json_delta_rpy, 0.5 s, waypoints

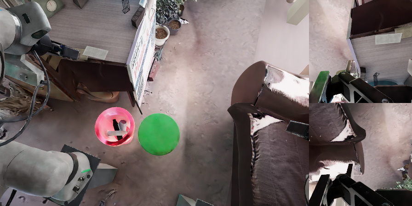R 357 -378 560, 40 0 -92, 8 100 3, 88. L 362 383 573, 46 1 -89, 0 100 1, 88. Camera 124 -16 1041, 34 13 -93, 35 -94 0

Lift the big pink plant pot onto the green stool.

{"right": {"position": {"x": 38.6, "y": 123.6, "z": -172.4}, "rotation": {"roll": 5.3, "pitch": 13.9, "yaw": -7.5}}, "left": {"position": {"x": 58.7, "y": 1.0, "z": -77.1}, "rotation": {"roll": -0.6, "pitch": 9.3, "yaw": -6.9}}}
